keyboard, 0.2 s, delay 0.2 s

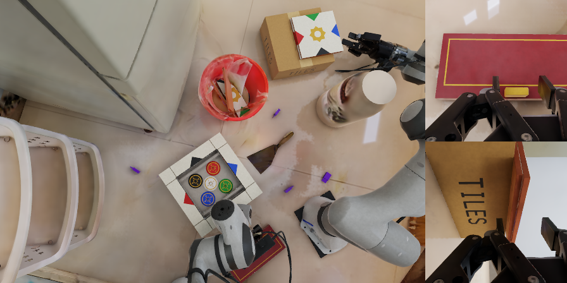R 583 990 533, -94 0 34, 0 -100 0, 48. L 192 1032 -262, 36 79 -50, -81 0 -59, 48. Camera 1100, 5 99 12, 100 -5 0

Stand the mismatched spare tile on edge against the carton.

R> a6 w10 x24 L> a4 r21 w40 k2 e1 l16 x1
